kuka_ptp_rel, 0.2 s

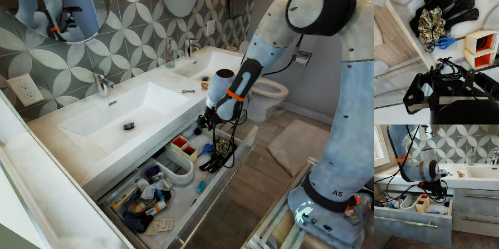R joints -8 24 0 -137 -21 176 25, 546 -60 -110, 23 -7 -97, 22 98 -2, 76. Camera 59 527 524, 57 -51 -64, -67 -75 0

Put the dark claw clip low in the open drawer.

PTP_REL {A1 3.03, A2 8.17, A3 -1.79, A4 5.09, A5 1.84, A6 2.98, A7 3.56}
GRIP(35.5)
